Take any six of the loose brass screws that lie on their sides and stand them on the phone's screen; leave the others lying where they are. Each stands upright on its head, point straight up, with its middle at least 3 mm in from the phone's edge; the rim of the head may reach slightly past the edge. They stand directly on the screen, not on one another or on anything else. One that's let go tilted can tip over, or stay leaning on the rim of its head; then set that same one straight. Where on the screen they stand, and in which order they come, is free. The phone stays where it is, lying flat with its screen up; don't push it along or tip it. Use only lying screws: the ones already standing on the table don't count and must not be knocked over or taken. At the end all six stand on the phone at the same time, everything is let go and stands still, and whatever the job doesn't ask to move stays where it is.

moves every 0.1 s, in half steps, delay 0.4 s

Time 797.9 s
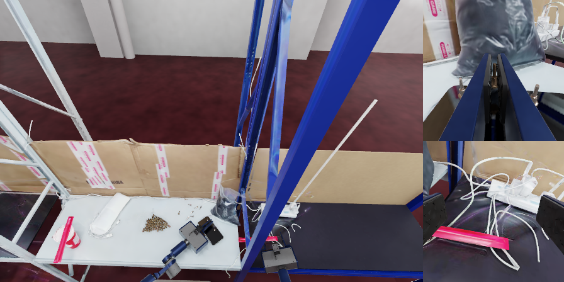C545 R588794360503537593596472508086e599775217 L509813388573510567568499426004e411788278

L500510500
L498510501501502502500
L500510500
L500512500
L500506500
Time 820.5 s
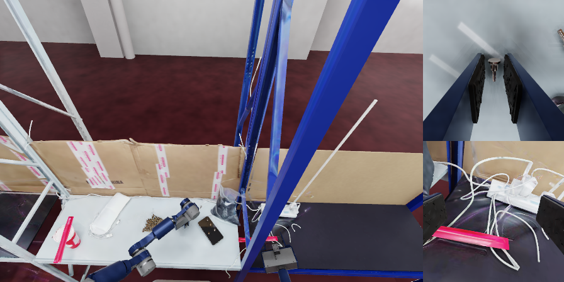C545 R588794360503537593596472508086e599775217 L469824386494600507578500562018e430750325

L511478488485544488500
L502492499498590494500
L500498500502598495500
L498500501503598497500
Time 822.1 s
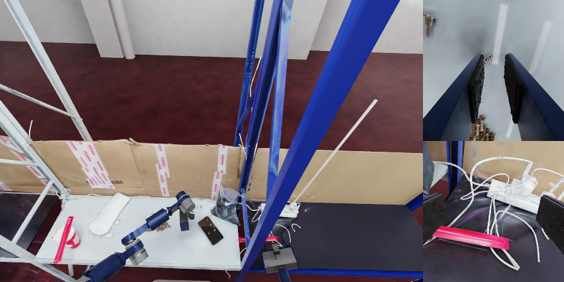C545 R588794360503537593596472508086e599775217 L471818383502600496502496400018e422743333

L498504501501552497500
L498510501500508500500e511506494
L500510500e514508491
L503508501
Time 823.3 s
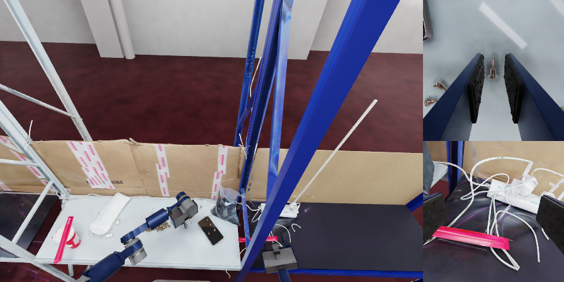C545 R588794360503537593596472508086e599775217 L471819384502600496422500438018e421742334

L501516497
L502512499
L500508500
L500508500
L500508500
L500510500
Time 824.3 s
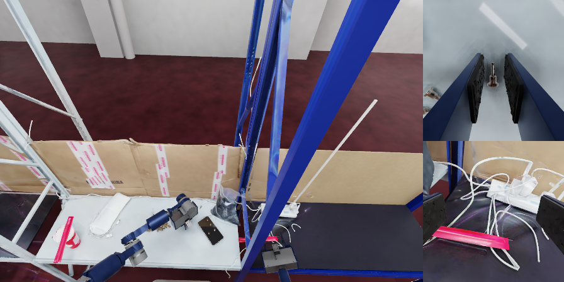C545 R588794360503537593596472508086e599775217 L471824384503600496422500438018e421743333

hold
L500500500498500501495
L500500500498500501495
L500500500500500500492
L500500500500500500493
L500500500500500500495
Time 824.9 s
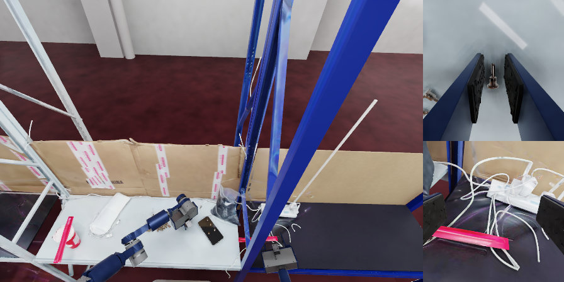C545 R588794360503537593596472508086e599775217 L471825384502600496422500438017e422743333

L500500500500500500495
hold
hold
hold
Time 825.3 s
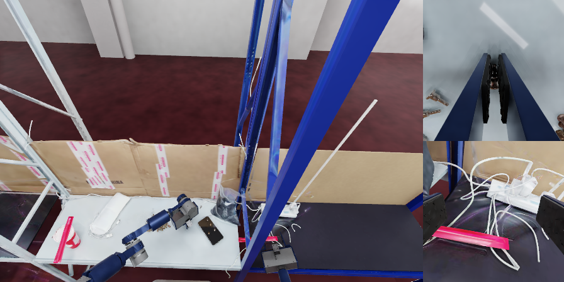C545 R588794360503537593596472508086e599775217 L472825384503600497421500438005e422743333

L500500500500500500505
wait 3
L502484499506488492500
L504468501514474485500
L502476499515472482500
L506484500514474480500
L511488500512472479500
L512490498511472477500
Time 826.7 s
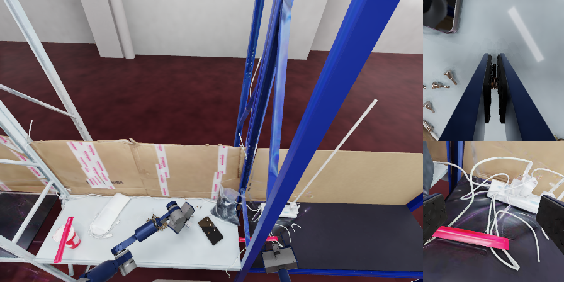C545 R588794360503537593596472508086e599775217 L474818383521597513445523420004e407760327

L522492497505474473500
L523492498505476473500
L524494496505476473500
L525494498505476473500
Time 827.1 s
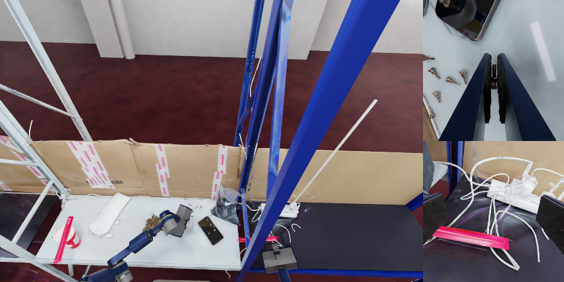C545 R588794360503537593596472508086e599775217 L479816384534590526468537413004e403770317

L527494497503478472500
L526494495502480470500
L526496495501480468500
L525496498501480468500
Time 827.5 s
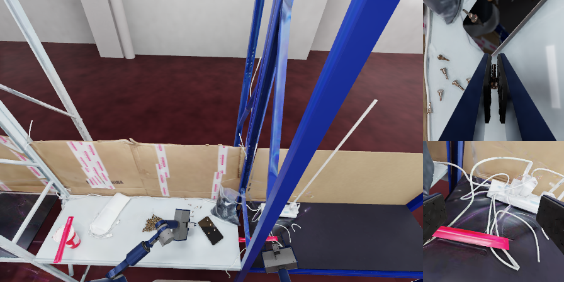C545 R588794360503537593596472508086e599775217 L484814384546580538493545411004e403779306

L525496498501480468500
L524498496500482468500
L524498496499484466500
L523498498501484466500
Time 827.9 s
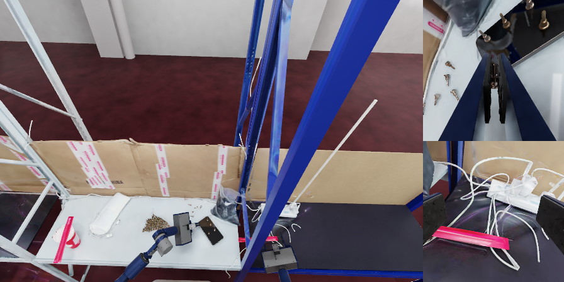C545 R588794360503537593596472508086e599775217 L490812383557567547519546413004e404785293

L520500497499486466500
L520502497498486465500
L517502500498488463500
L514506497496490465500
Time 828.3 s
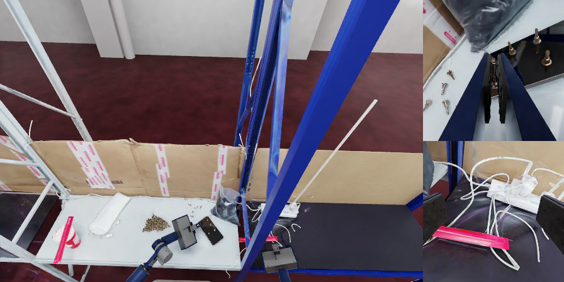C545 R588794360503537593596472508086e599775217 L495810383565550556541539418004e407788280

L506504498500494481500
L504502501500494481500
L508506499496494472500
L504504501498496477500
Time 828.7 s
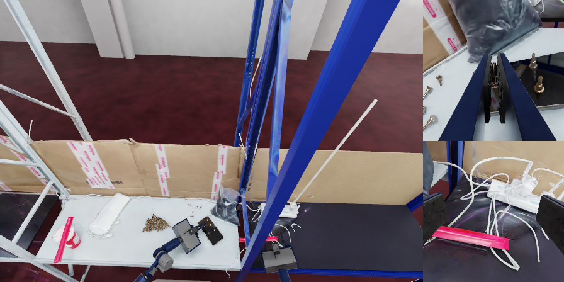C545 R588794360503537593596472508086e599775217 L499810383571533562558524422004e409789272

L501506502498496477500
L504508499496496472500
L501504502499496479500
L498504501499498492500
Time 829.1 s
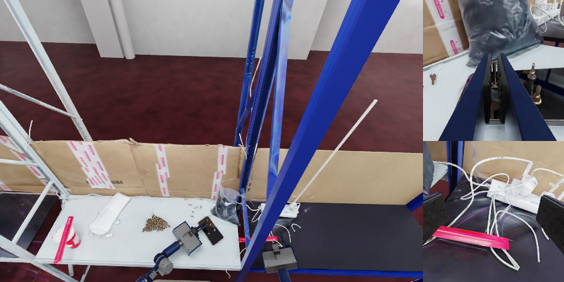C545 R588794360503537593596472508086e599775217 L500812383573521565564512424004e406790271

hold
hold
hold
hold
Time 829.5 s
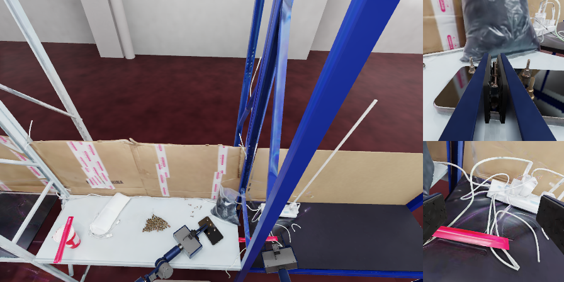C545 R588794360503537593596472508086e599775217 L501815382574512567567500426004e400790275

L500504500
L500510500
L501510502
L500510500
L500508500
L498508501
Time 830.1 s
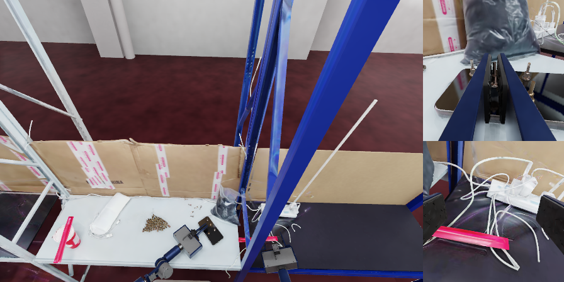C545 R588794360503537593596472508086e599775217 L501814382574510567567500426004e399790275

hold
hold
hold
hold
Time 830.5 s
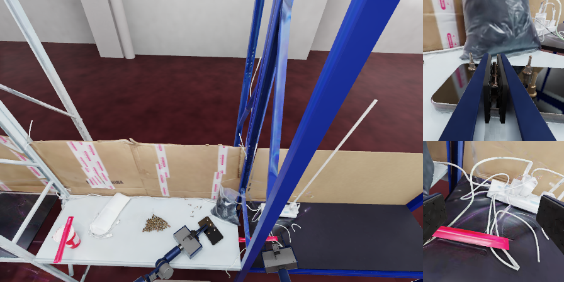C545 R588794360503537593596472508086e599775217 L501816382574511567567500426004e399790277

hold
L502502499
L500502500500500500514
L500500500502500499512
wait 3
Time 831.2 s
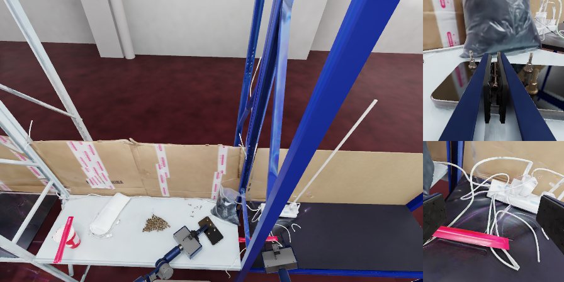C545 R588794360503537593596472508086e599775217 L501817382574511567567500426008e398790277

hold
L485482488
L472464474
L478468486486502509500
L487484500473506520500
L486490515470506523500
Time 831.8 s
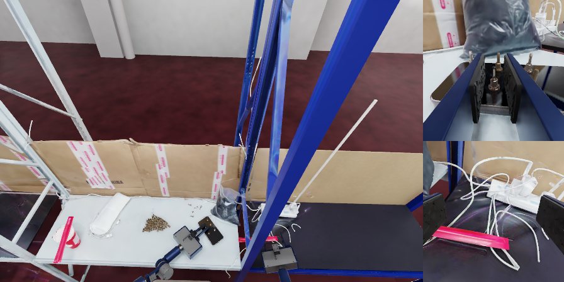C545 R588794360503537593596472508086e599775217 L501816382574510567567500426017e399790276

L486490526472506523500
L483492536474506522500e524488570
L480494545476506523500e513482591
L475500551476504528500
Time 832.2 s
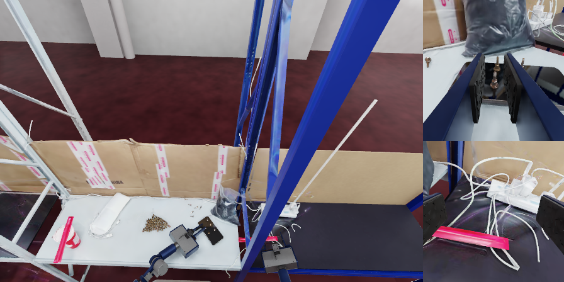C545 R588794360503537593596472508086e599775217 L496811380574526562565496424016e403790269

L475498555478502529500
L475502557480500528500
L475506557478500529500
L478508552480498528500
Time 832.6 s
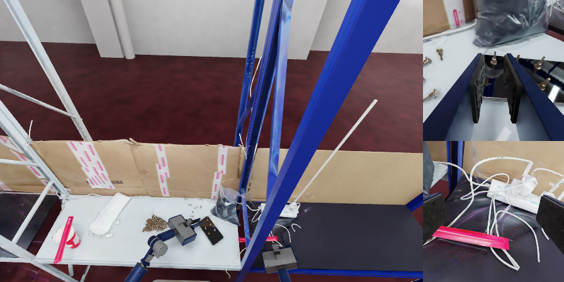C545 R588794360503537593596472508086e599775217 L492810388570550551563492423016e410787283

L482508545485496524500
L488502532491496518500
L489508523491496516500
L492514520489496517500
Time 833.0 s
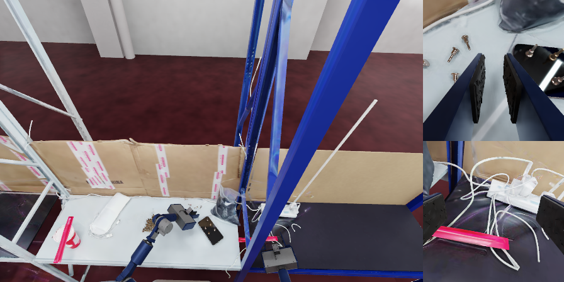C545 R588794360503537593596472508086e599775217 L486813399556573541565493424016e414777304

L494506519491496516500
L494504515494496513500
L497500510498498505500
L498502507496498506500
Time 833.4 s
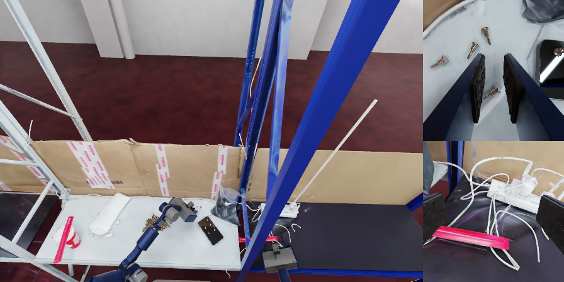C545 R588794360503537593596472508086e599775217 L483816405543583534568495427016e418767316

L498510505493498511500
L500508506494498513500
L498506507493496511500
L498504507493496511500
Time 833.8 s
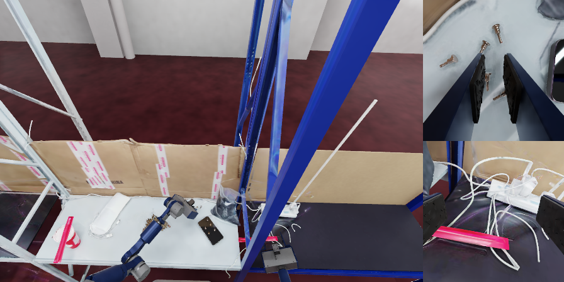C545 R588794360503537593596472508086e599775217 L482817408535588531570497429016e421760321

L499502504496498508500
L501498504
hold
hold
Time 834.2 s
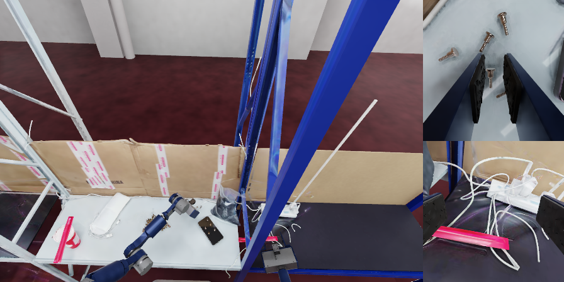C545 R588794360503537593596472508086e599775217 L481820408526593526572499431016e424753325

hold
hold
L501508502
L499516504
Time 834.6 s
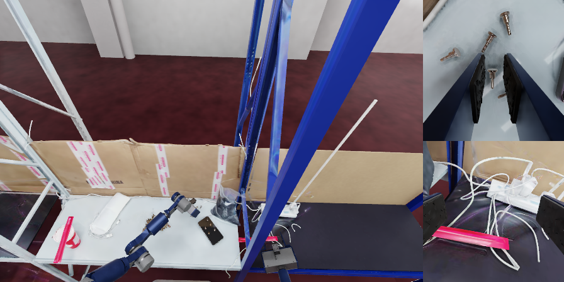C545 R588794360503537593596472508086e599775217 L481819409524594525573500431016e426750327

L499516504
L499512503
L501506502
L501508502
L500510500
L500510500
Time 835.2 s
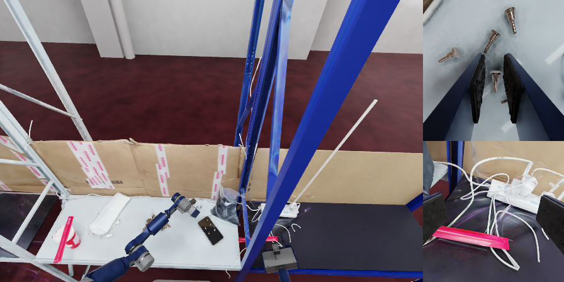C545 R588794360503537593596472508086e599775217 L480822410524594526573500432016e426749327

L500508500
hold
hold
hold
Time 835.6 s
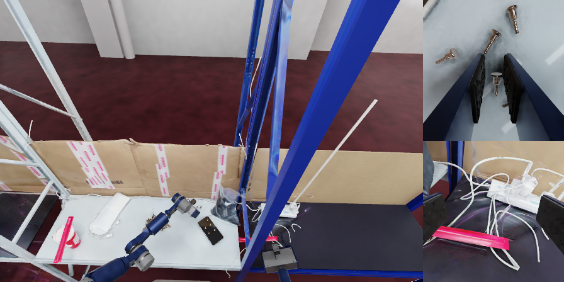C545 R588794360503537593596472508086e599775217 L480824410524594526573500432016e426749328

hold
L500500500500500500495
L500500500500500500495
L500500500500500500493
L500500500500500500493
L500500500500500500495
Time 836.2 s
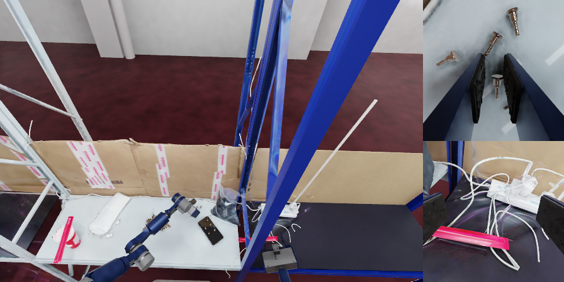C545 R588794360503537593596472508086e599775217 L481824410524593526573500432015e426748328

L500500500500500500495
L500500500500500500495
L500500500500500500505
hold
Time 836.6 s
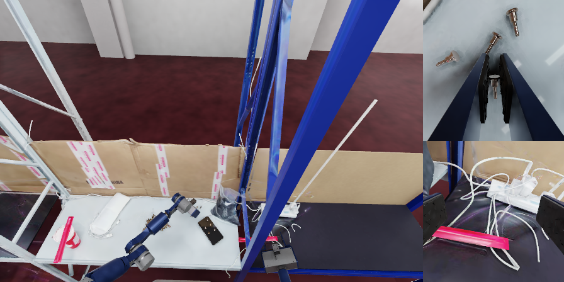C545 R588794360503537593596472508086e599775217 L481824410524593526573500431009e426748328

hold
hold
L500486500
L500474500
L499478492500486500500
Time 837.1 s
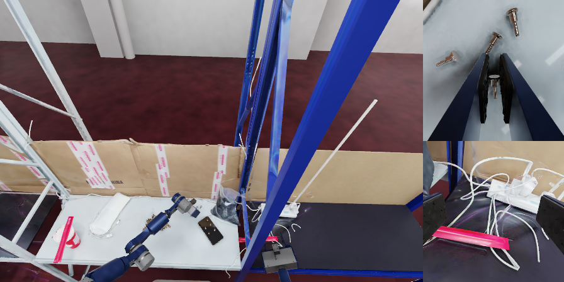C545 R588794360503537593596472508086e599775217 L481824410524593526573500431009e426748328

L498486482498470501500
L496492465497466503500
L496492453499466503500
L495496444500466500500
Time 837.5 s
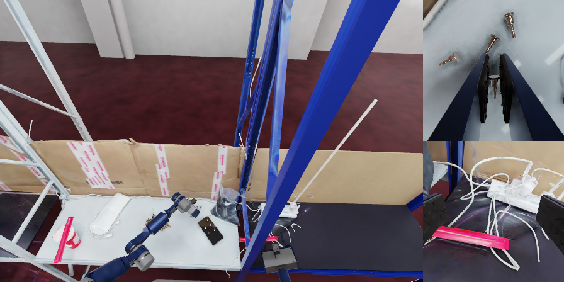C545 R588794360503537593596472508086e599775217 L481820410524593527574501433009e426749327

L495498444500468500500
L498502463498480501500
L498504471500482500500
L497506467502478499500
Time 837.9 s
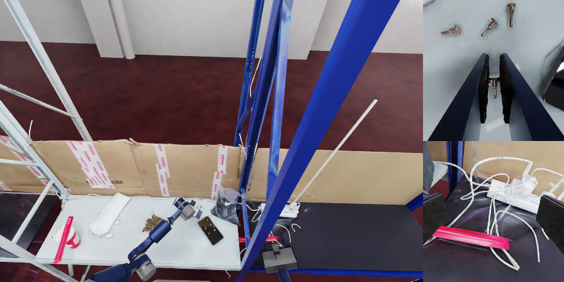C545 R588794360503537593596472508086e599775217 L480818403515594531589501455009e429757320

L498506469502480499500
L498504482500490500500
L500508487500486500500
L498512488502480499500
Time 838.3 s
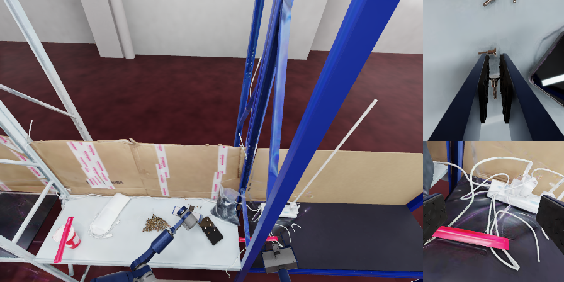C545 R588794360503537593596472508086e599775217 L479818395509594534596501472009e432763312

L500512489502482499500
L499508492500486500500
L501506496
L500510500
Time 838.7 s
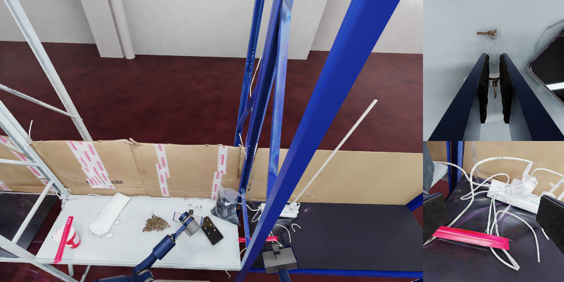C545 R588794360503537593596472508086e599775217 L479819390505593535599500484009e434766308

L500512500
L500510500
L500508500
hold
